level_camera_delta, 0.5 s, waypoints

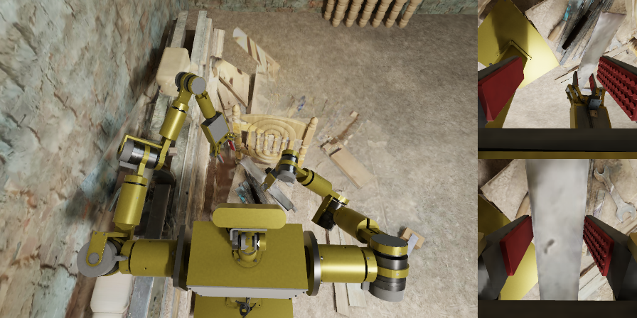R 139 1167 560, -12 98 13, 77 1 64, 48. L -55 976 612, 26 94 -22, 63 0 78, 70. Camera 1445, 0 86 52, 100 1 0

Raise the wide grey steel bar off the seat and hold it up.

R390410500505481505482 L500499500500499500502
